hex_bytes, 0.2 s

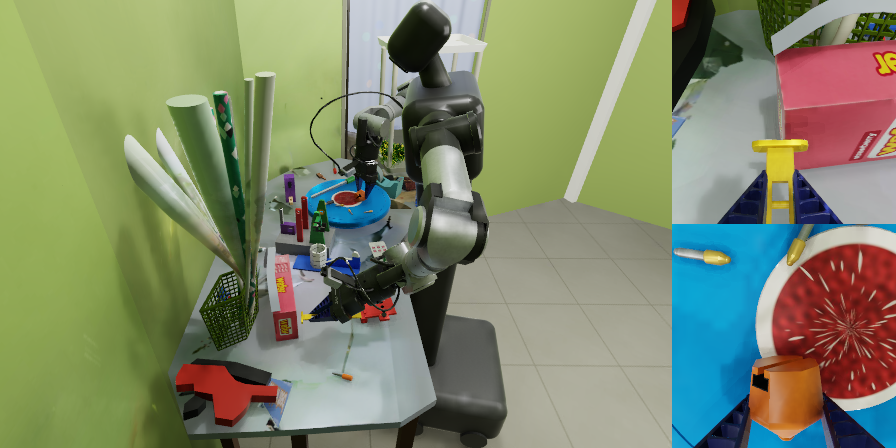R 103 795 1360, -12 99 -9, -54 1 84, 44. L -63 798 731, -87 49 -6, -7 -1 100, 18. Camera 886, 0 57 82, 100 0 0

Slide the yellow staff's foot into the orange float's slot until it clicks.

82A7FD715800800800FFF800800800800800800FFF
